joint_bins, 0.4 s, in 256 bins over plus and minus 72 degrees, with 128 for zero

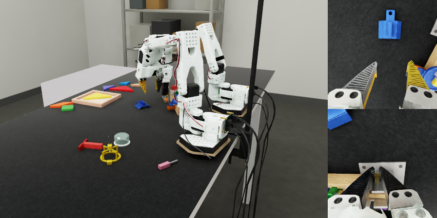R joints 10 25 -1 66 -40, 228 -168 29, 0 1 -100, 58 -81 -1, 0. L joints 27 9 3 61 -89, 205 -31 76, 25 -15 -96, -57 -82 -2, 35. Camera -224 738 340, 42 -84 -35, -89 -45 0

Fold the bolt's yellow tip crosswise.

131 117 123 144 132 0 128 128 128 128 128 84
